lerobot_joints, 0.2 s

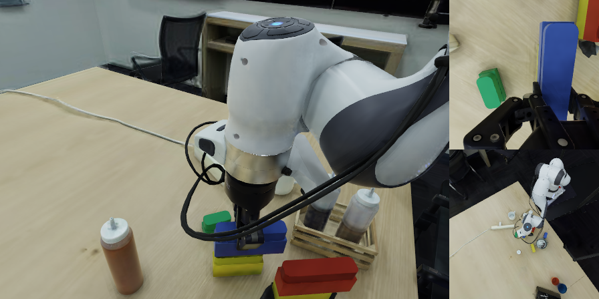R joints 22 29 14 -115 -16 144 2, 497 349 99, 3 -4 -100, -69 72 -5, 32. Camera 356 611 485, 49 -67 -57, -78 -62 5
{"j1.pos": 21.7, "j2.pos": 29.4, "j3.pos": 14.2, "j4.pos": -114.7, "j5.pos": -15.8, "j6.pos": 143.6, "j7.pos": 2.4, "grip.pos": 36}

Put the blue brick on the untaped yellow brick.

{"j1.pos": 21.9, "j2.pos": 30.7, "j3.pos": 13.9, "j4.pos": -114.6, "j5.pos": -16.3, "j6.pos": 145.1, "j7.pos": 2.8, "grip.pos": 0}
